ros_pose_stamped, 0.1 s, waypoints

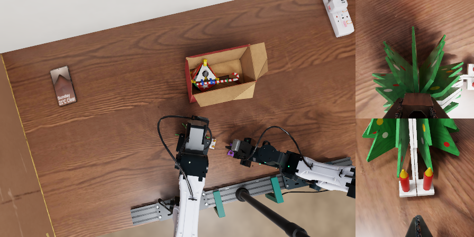R 175 27 66, 41 74 -54, 87 -49 -1, 0. L 240 155 138, 31 -16 -94, -46 -89 0, 18. Camera 209 220 1043, 12 -3 -99, -23 -97 0
right_pose: {position: {x: 0.1754, y: 0.0270, z: 0.0663}, orientation: {x: -0.758, y: -0.444, z: -0.411, w: 0.244}}
right_gripper: {position: 0.0000}
left_pose: {position: {x: 0.2395, y: 0.1550, z: 0.1383}, orientation: {x: 0.957, y: -0.231, z: 0.170, w: 0.041}}
left_gripper: {position: 0.0179}

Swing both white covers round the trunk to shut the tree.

right_pose: {position: {x: 0.1794, y: 0.0362, z: 0.0627}, orientation: {x: -0.753, y: -0.447, z: -0.416, w: 0.247}}
left_pose: {position: {x: 0.2388, y: 0.1544, z: 0.1377}, orientation: {x: 0.957, y: -0.231, z: 0.170, w: 0.042}}
left_gripper: {position: 0.0000}
